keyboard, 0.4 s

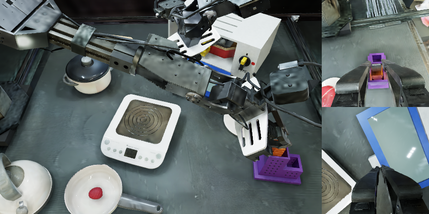R 38 468 508, -19 94 29, 85 1 52, 3. L 224 436 274, 80 59 -9, -12 1 -99, 16. Camera 559, -2 77 63, 100 2 0

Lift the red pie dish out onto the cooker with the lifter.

R> x1 L> a1 r57 s1 x15
